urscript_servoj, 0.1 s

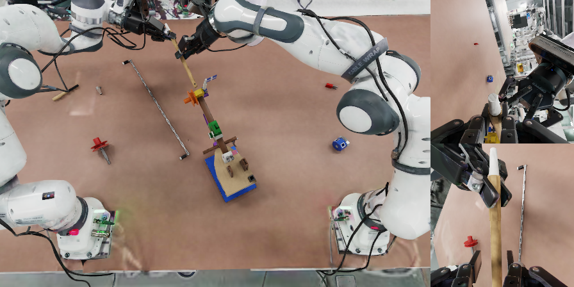R joints 36 42 10 -71 45 131 -15, 538 136 276, -14 72 -68, 47 -56 -69, 34. L joints 9 43 -24 -83 -62 96 44, 611 175 290, -31 -93 -19, -23 -11 97, 15. Camera -85 18 1042, 34 0 -94, -1 -100 -1
servoj([0.6196, 0.7246, 0.1668, -1.2382, 0.7914, 2.2852, -0.2609]) # right
rq_move(152) # right
servoj([0.1547, 0.7504, -0.4119, -1.4457, -1.0836, 1.6701, 0.7621]) # left
rq_move(211) # left

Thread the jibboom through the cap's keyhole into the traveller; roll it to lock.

servoj([0.6158, 0.7191, 0.1664, -1.2450, 0.7924, 2.2815, -0.2622]) # right
rq_move(154) # right
rq_move(255) # left
